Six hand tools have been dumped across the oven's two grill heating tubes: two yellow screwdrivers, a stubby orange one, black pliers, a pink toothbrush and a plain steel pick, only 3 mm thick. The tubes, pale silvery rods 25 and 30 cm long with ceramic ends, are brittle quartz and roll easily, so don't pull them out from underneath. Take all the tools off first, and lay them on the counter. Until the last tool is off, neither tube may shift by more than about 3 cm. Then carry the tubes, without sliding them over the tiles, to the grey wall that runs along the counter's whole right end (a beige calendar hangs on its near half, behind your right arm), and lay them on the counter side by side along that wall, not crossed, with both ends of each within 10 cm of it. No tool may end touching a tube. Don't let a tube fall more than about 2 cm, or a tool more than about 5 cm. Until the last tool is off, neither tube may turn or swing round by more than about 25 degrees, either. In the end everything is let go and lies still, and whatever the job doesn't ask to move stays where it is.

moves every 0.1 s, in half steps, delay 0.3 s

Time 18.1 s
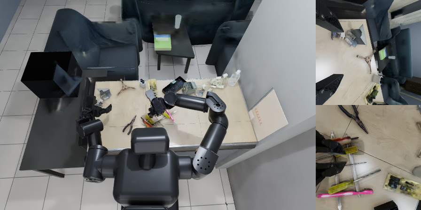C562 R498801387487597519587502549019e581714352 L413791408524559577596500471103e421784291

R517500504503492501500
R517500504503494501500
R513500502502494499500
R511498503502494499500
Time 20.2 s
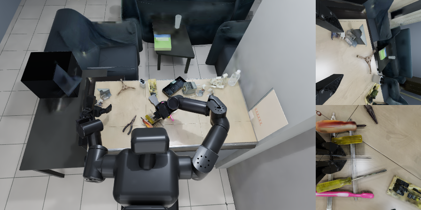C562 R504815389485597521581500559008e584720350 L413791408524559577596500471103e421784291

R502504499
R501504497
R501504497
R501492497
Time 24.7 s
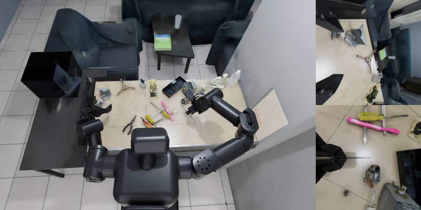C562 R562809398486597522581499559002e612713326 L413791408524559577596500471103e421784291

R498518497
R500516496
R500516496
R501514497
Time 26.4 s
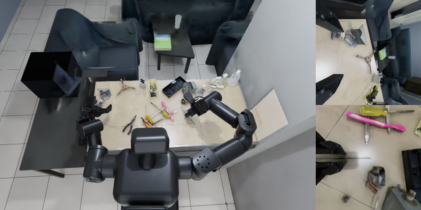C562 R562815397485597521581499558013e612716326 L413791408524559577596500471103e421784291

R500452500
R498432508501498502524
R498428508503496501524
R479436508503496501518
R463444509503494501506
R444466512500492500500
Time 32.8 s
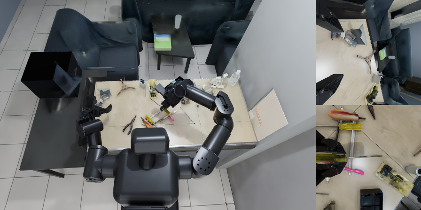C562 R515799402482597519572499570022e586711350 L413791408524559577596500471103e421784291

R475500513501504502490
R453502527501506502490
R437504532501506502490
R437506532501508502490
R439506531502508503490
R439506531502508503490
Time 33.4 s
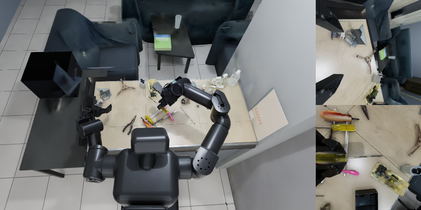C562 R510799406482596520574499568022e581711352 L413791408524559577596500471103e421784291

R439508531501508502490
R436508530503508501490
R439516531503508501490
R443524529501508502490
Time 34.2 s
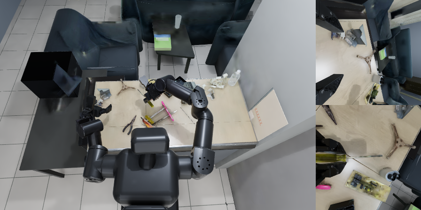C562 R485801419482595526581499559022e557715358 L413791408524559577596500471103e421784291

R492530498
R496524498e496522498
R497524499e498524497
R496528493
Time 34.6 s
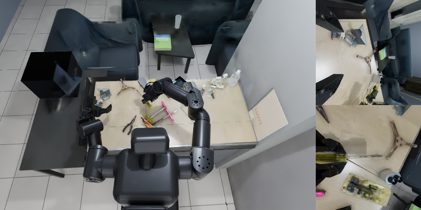C562 R483807421482595527582499557022e554718358 L413791408524559577596500471103e421784291

R497522495
R498518497
R498518497
R498518497
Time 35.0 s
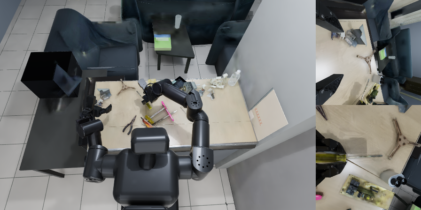C562 R483811421482595527582499557022e553721358 L413791408524559577596500471103e421784291

R498516497
R498514497
R498512497500502500514
R498508497500500500513
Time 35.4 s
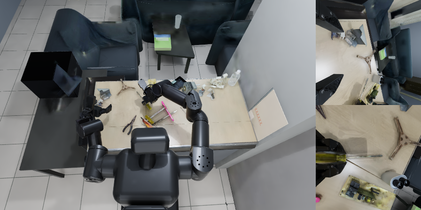C562 R483813421482595527582499557022e552722358 L413791408524559577596500471103e421784291

R498506497498500501511
R498504497498500501505
R501504497
R500504496
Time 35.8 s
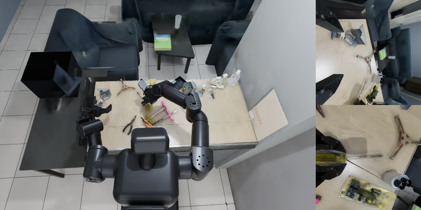C562 R483814421482595527583499556033e552723357 L413791408524559577596500471103e421784291

R500504496
R501504497
hold
hold
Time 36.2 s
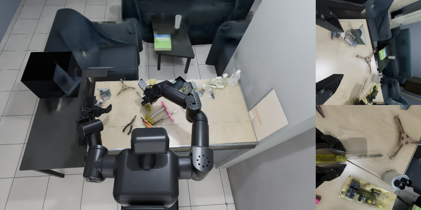C562 R483815421482595527583499556034e552723357 L413791408524559577596500471103e421784291

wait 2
R500474500
R500448500
R503426505503502501495
R508422505502504499495
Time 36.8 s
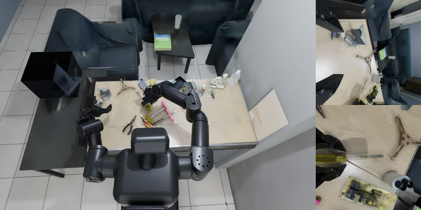C562 R483814420482595526583500556034e553722358 L413791408524559577596500471103e421784291

R530442495
R546460488500504500500
R566484480499506498500
R563492477499506498500
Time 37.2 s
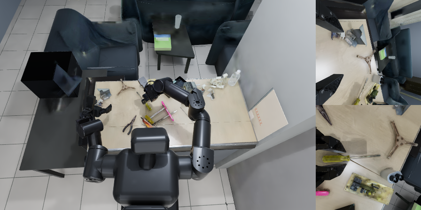C562 R485801419483595526583500555030e558718358 L413791408524559577596500471103e421784291

R562498475497506499500
R564500474
R565500476499506498500
R564500474497506499500
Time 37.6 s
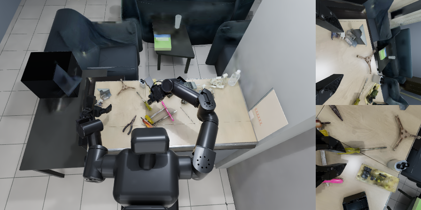C562 R497800415485596525586499552030e569717356 L413791408524559577596500471103e421784291

R561500474497506499500
R559500477e551512473
R538500486e535512481
R530500488500504500500
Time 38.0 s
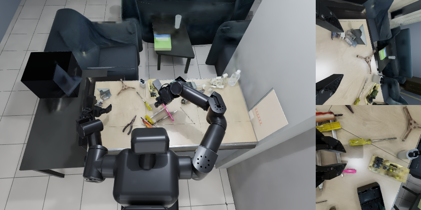C562 R510800409487596524587500549030e580718352 L413791408524559577596500471103e421784291

R528500488
R527500490
R522498493500502500500
R517498494
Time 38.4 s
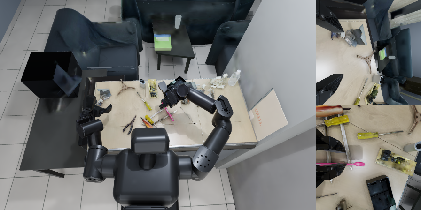C562 R518800406488596524588500547030e588719348 L413791408524559577596500471103e421784291

R515498493
R511498495500502500500
R511498498
R511498498
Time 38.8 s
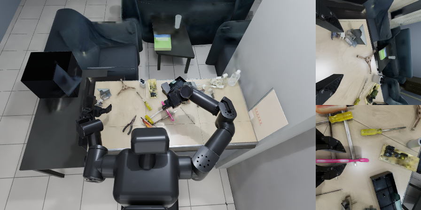C562 R523801404488596524589500546030e592719345 L413791408524559577596500471103e421784291

R511498498
R508498497
R504498500
hold
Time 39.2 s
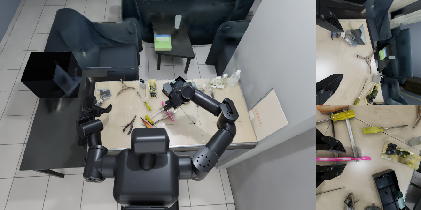C562 R525801403489597523589500545030e593719344 L413791408524559577596500471103e421784291

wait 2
R500520500
R500542500
R500558496
R497560495
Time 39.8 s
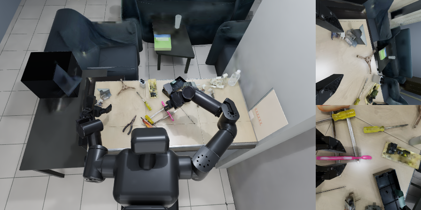C562 R526801403489596524589499545030e594720343 L413791408524559577596500471103e421784291

R497548495
R497536495
R497520499497500499488
R499510498497500499488
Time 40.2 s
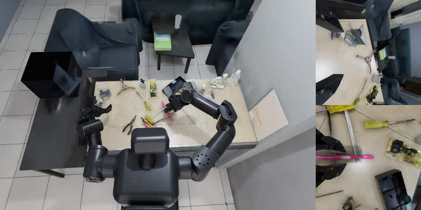C562 R526811403489596524589499545029e594724343 L413791408524559577596500471103e421784291

R497502499500500500486
R498502501500500500491
R500502500500500500482
R500502500500500500486
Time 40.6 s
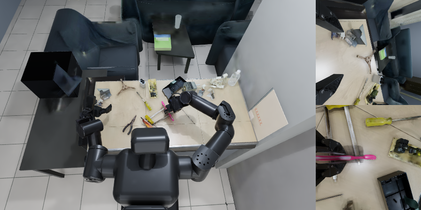C562 R526815403489597523589500545019e593726343 L413791408524559577596500471103e421784291

R500502500500500500488
R500502500500500500488
R500500500500500500488
R500488500
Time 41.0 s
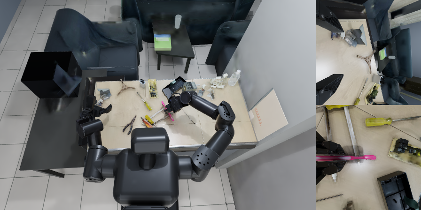C562 R526815403489597523589500545013e593725343 L413791408524559577596500471103e421784291

R500476500
R501454502
R500436504
R501432509
R501438509
R501462509
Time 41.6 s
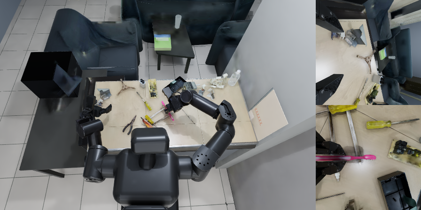C562 R526810401489597522589500545013e593724343 L413791408524559577596500471103e421784291

R500482507
R501494502
R501494502
R501494502
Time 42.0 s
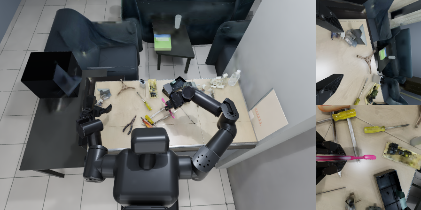C562 R526801402489597523589500545013e594719344 L413791408524559577596500471103e421784291

R499494503
R499496503
hold
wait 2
R485500479500488500490
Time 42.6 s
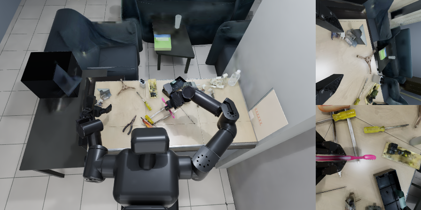C562 R526801402489597523589500545013e594719343 L413791408524559577596500471103e421784291

R468500456501476502490
R458500444502468503490
R460504443502468503490
R459504441499470503490
R459504441499470503490
R457504442501468502490
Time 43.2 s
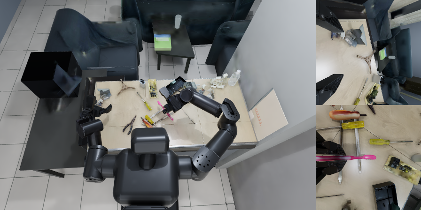C562 R519800395484596522580500559013e595720343 L413791408524559577596500471103e421784291

R456504440501468502490
R455502439499468503490
R457502439500468504490
R456502440500468504490
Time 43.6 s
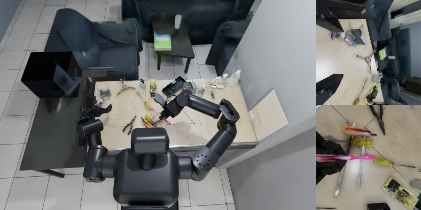C562 R512800384478596519566500575013e594721343 L413791408524559577596500471103e421784291

R456504438499468503490
R455502439501468502490
R457502439501468502490
R456502438499468503490
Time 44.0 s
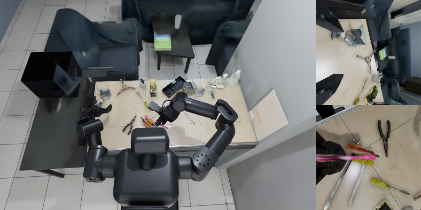C562 R503801372472595514547500588013e592722344 L413791408524559577596500471103e421784291

R457502439499468503490
R456508440500468504490
R457514439500468504490e475496516
R475512459498480501490e484486512
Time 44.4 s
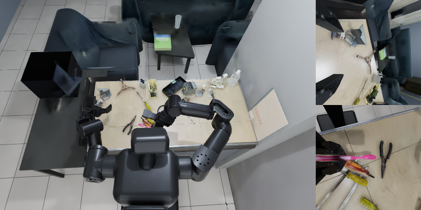C562 R495801361469595509526500596013e588723347 L413791408524559577596500471103e421784291

R488522477502490499490
R488532484502494499490
R486538473497492499490
R490534480
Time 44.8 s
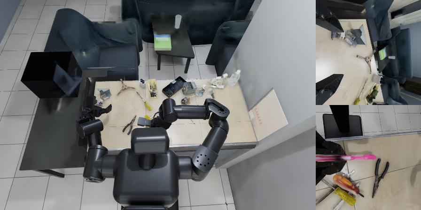C562 R489803353466594504510499600013e584723349 L413791408524559577596500471103e421784291

R496530490
R499526491
R499520494
R499518494
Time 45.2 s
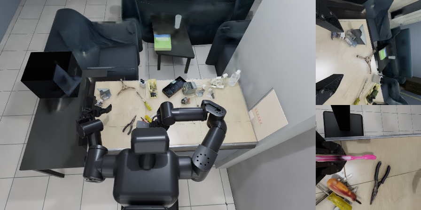C562 R487809350466594503506499600013e582726349 L413791408524559577596500471103e421784291

R499516494
R497516492
R499514494
R499512494
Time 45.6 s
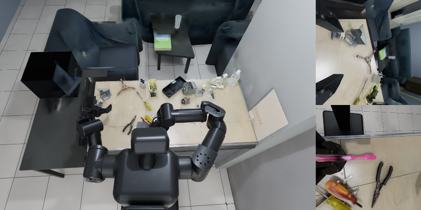C562 R487812350466594503506499600013e582728349 L413791408524559577596500471103e421784291

R500510496498500501514
R498508497498500501513
R500504496498500501511
R500504496
